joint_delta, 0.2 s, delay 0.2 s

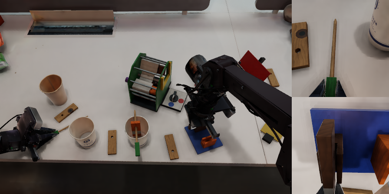R joints 25 121 101 -67 -10 94, 367 -96 46, -6 17 -98, -93 -36 0, 7. L joints 32 109 55 -28 57 83, 348 344 12, 48 -68 -55, -82 -58 1, 11. Camera 8 8 711, 57 5 -82, 4 -100 -4

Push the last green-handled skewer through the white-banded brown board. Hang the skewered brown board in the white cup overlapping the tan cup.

R508485540451509498493 L500500500501500500489
